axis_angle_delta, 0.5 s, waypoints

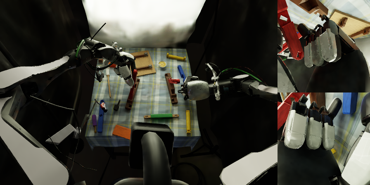R 459 -212 20, 25 5 -97, 22 -98 1, 36, tips 45 103 68, 46 41 74, 24 75 6, 38 73 -9, 50 73 -26. L 432 61 89, -49 -78 -40, 81 -22 -55, 31, tips 38 -100 72, 39 -43 75, 23 -73 11, 38 -73 -4, 48 -73 -18. Camera -12 25 755, 50 1 -86, 3 -100 1

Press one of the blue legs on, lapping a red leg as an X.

right position: 0.0 1.2 0.3; rotation: 0.75 -0.21 0.63 3.2; gripper: 3.4; thumb: 0.0 0.0 0.0; index: 0.0 0.1 0.0
left position: 0.0 0.0 0.0; rotation: 0.68 -0.62 -0.40 0.1; gripper: 3.7; thumb: 0.0 0.1 0.0; index: 0.0 -0.1 0.0
